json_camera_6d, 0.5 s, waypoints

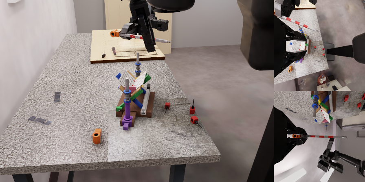R -50 -231 906, -40 49 -77, 1 -84 -54, 10. L 49 -154 763, 27 77 58, -8 62 -78, 41. Camera 499, 0 -88 -48
{"right": {"position": [-0.050, -0.231, 0.906], "rotation": [0.915, 0.230, -0.332, 0.013, -0.839, -0.544], "gripper": 0.010}, "left": {"position": [0.049, -0.154, 0.763], "rotation": [0.958, -0.164, -0.234, -0.083, 0.623, -0.778], "gripper": 0.041}}

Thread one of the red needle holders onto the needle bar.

{"right": {"position": [-0.082, -0.244, 0.947], "rotation": [0.857, 0.253, -0.448, 0.003, -0.873, -0.487], "gripper": 0.000}, "left": {"position": [0.086, -0.111, 0.784], "rotation": [0.936, -0.220, -0.276, -0.100, 0.584, -0.805], "gripper": 0.042}}
